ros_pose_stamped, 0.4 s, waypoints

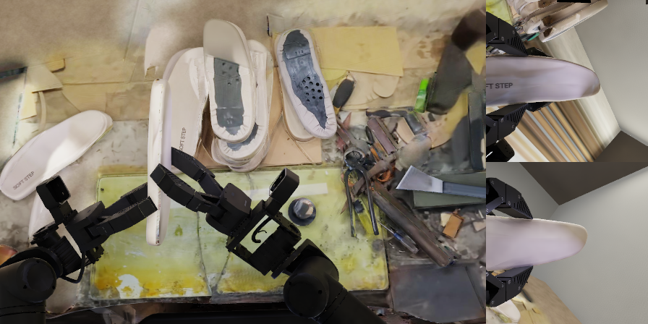R 399 130 249, 54 79 28, 57 -10 -82, 86. L 350 133 216, 33 -88 33, -57 9 82, 86. Camera 151 -7 1094, 27 0 -96, -2 -100 0
right_pose: {position: {x: 0.3989, y: 0.1301, z: 0.2495}, orientation: {x: -0.598, y: 0.015, z: -0.436, w: 0.672}}
right_gripper: {position: 0.0856}
left_pose: {position: {x: 0.3495, y: 0.1329, z: 0.2158}, orientation: {x: 0.578, y: -0.047, z: 0.348, w: 0.736}}
left_gripper: {position: 0.0855}

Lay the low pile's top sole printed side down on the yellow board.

right_pose: {position: {x: 0.3981, y: 0.1303, z: 0.2486}, orientation: {x: -0.596, y: 0.012, z: -0.437, w: 0.673}}
right_gripper: {position: 0.0652}
left_pose: {position: {x: 0.3493, y: 0.1325, z: 0.2151}, orientation: {x: 0.579, y: -0.045, z: 0.349, w: 0.736}}
left_gripper: {position: 0.1075}
